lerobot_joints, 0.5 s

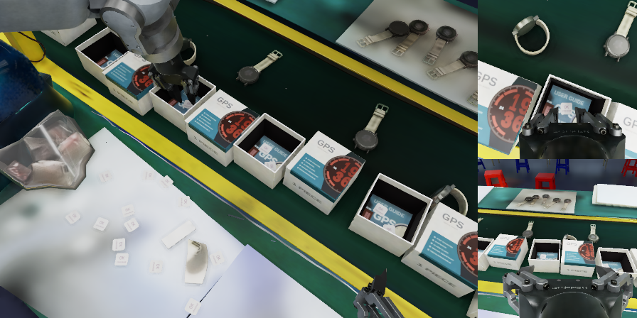R joints -88 40 19 135 59 -34 38, 432 -235 175, 82 9 -57, 11 -99 0, 102. L joints 10 -43 46 -74 -137 34 -60, 573 279 11, 20 0 -98, 33 -94 7, 28. Camera 216 -123 646, 41 31 -86, 60 -80 0
{"right_j1.pos": -87.8, "right_j2.pos": 39.8, "right_j3.pos": 18.6, "right_j4.pos": 135.1, "right_j5.pos": 59.3, "right_j6.pos": -34.1, "right_j7.pos": 38.5, "right_grip.pos": 100, "left_j1.pos": 10.4, "left_j2.pos": -43.3, "left_j3.pos": 45.6, "left_j4.pos": -74.3, "left_j5.pos": -137.0, "left_j6.pos": 33.8, "left_j7.pos": -59.7, "left_grip.pos": 28}

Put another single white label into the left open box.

{"right_j1.pos": -87.8, "right_j2.pos": 39.8, "right_j3.pos": 18.6, "right_j4.pos": 135.1, "right_j5.pos": 59.3, "right_j6.pos": -34.1, "right_j7.pos": 38.5, "right_grip.pos": 100, "left_j1.pos": 9.1, "left_j2.pos": -42.1, "left_j3.pos": 45.1, "left_j4.pos": -76.6, "left_j5.pos": -139.1, "left_j6.pos": 34.0, "left_j7.pos": -62.2, "left_grip.pos": 30}
